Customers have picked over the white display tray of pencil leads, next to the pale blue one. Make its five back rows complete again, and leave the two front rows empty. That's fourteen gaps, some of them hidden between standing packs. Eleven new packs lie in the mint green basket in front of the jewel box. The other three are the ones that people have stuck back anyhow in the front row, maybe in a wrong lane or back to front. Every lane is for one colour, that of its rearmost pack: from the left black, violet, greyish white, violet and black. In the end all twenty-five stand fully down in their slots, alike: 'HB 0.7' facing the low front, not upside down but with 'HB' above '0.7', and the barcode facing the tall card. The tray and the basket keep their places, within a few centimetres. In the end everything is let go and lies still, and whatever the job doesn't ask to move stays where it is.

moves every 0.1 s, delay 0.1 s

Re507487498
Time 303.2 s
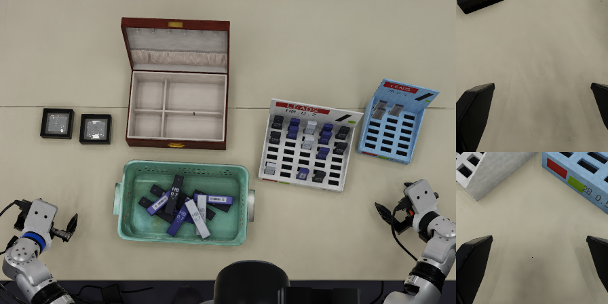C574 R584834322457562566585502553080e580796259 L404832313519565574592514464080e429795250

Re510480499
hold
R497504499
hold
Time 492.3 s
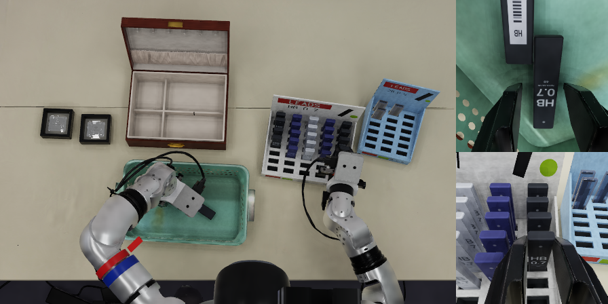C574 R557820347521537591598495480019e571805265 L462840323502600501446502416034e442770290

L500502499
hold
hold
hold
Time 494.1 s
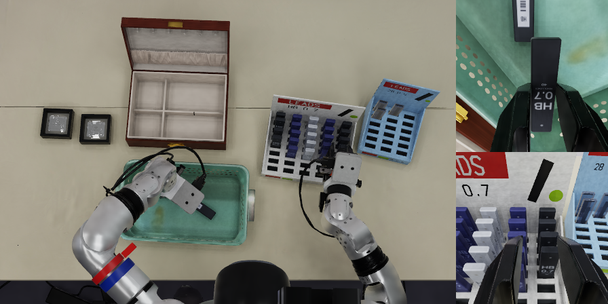C574 R551807346516527595599501484032e571804266 L463823326497600509440506420019e441762288

R462448513526494506506 L511462523526522520490
R459448513524494506500 L511462525528522521490
R459449508516493507500 L514462531530521521490
R460452504509493508500 L517461536532520519490e511497508
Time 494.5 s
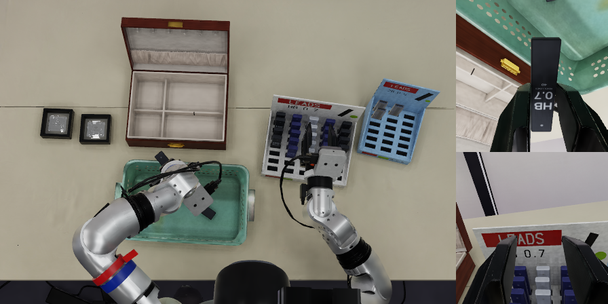C574 R537788351507499600599513493038e564804274 L468810334482588544419512443019e444756288

R460456499496493508500 L522461545535517516490e515502513
R458458497488492507500 L528458553538516513490
R464470499478493499500 L540457554539515513490
R471484502470494492500 L543457552539514513490
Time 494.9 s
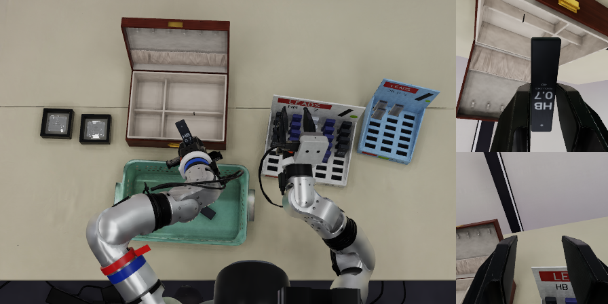C574 R522769351499506600598520500038e556795288 L479798348483559579406515469019e453756293

R479497504467496487500 L553459540535513514490
R482503504468496486500 L557461530531511515490
R486507506472497487500 L554466520525509515490
R487508508476498489500 L547468516522507513490e538508504
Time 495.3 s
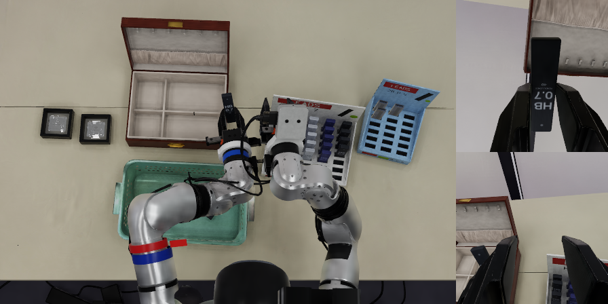C574 R516766354498540592600505500038e548778297 L503789358494525597400505492019e468759298

R491514513483499492500 L535473512517504510490e528507501
R494517517490499495500 L530477510513504508490
R497513512496500497500 L515484507508502505490
R499504506e492500500 L505488505505500502490
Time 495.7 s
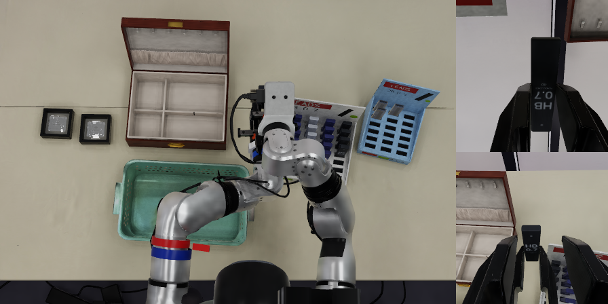C574 R514771358500554584600499500038e543770298 L514784360498510599400496499019e478762299

R497499501 L500491502504499500490
R498498500 L500492501503500500490
L500492501
L500493502
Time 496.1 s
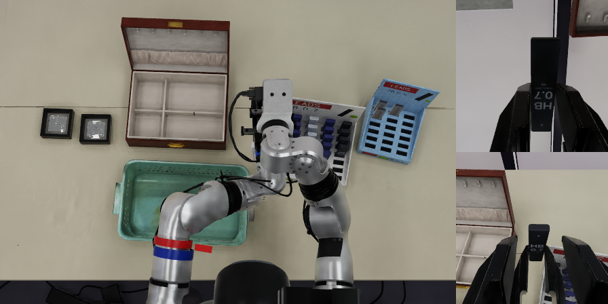C574 R513771359500553585600499500038e542770298 L515783360498509600400495499019e479762299

L499494502
L499496501
L500498500
hold
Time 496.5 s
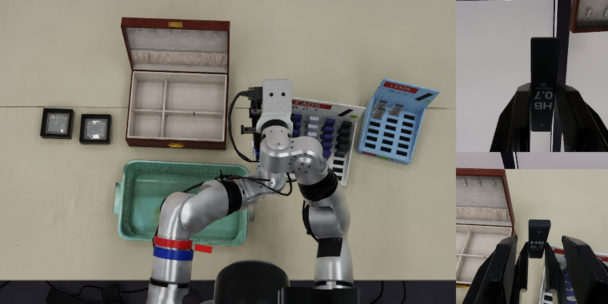C574 R513771359500554584600498500038e542770298 L514782360498507600400495498019e479761299

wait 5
R500505507499500501500
R499510513497500501500
R500512516497501500500
R501512515497501500500
